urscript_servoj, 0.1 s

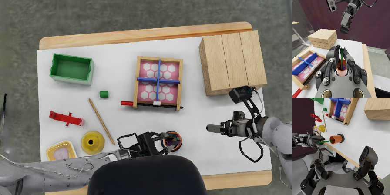R joints -111 -43 102 -117 -8 -4 64, 288 -242 180, 26 64 -72, 22 -77 -60, 117. L joints 42 -63 21 -88 46 15 37, 250 -104 172, 33 -94 -2, -94 -33 -1, 8. Camera 186 -9 1345, 17 -1 -99, -8 -100 0
servoj([-1.9422, -0.7428, 1.7735, -2.0417, -0.1426, -0.0727, 1.1206]) # right
rq_move(8) # right
servoj([0.7367, -1.0911, 0.3601, -1.5332, 0.7977, 0.2631, 0.6488]) # left
rq_move(239) # left

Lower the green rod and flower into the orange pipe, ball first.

rq_move(7) # right
servoj([0.7404, -1.1009, 0.3591, -1.5181, 0.7918, 0.2578, 0.6430]) # left
rq_move(255) # left
